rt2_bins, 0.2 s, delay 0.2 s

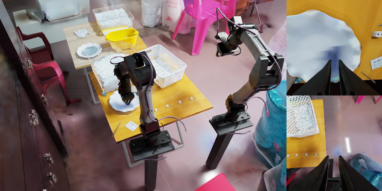R 274 -268 259, 48 2 -87, 3 -100 -1, 23. L 293 271 34, -3 0 -100, -100 -5 3, 17. Camera -559 448 991, 66 -21 -72, -31 -95 -1

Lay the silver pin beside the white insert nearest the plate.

0 128 128 128 128 128 128 189 128 128 128 127 128 130 207
